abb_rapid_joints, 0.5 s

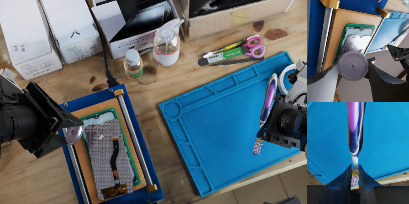R joints -39 71 38 -40 -17 3, 192 -319 55, 41 5 -91, -57 -76 -30, 10. L joints -11 100 89 -63 28 -37, 323 66 186, 15 -51 -85, 33 -78 53, 47. Camera 94 -15 952, 27 -11 -96, -38 -93 0
T_ROB_R: MoveAbsJ [-39.1,70.7,37.6,-39.9,-17.4,2.7], vmax, fine, tool0;
T_ROB_R: g_MoveTo 10.1;
T_ROB_L: MoveAbsJ [-10.7,99.7,89.3,-63.5,28.3,-36.6], vmax, fine, tool0;
T_ROB_L: g_MoveTo 46.9;

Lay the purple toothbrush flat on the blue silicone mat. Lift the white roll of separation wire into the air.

T_ROB_R: MoveAbsJ [-42.6,75.8,32.7,-37.1,-22.3,-9.0], vmax, fine, tool0;
T_ROB_R: g_MoveTo 0.0;
T_ROB_L: MoveAbsJ [-15.6,106.1,96.0,-65.0,44.8,-47.6], vmax, fine, tool0;
T_ROB_L: g_MoveTo 35.5;
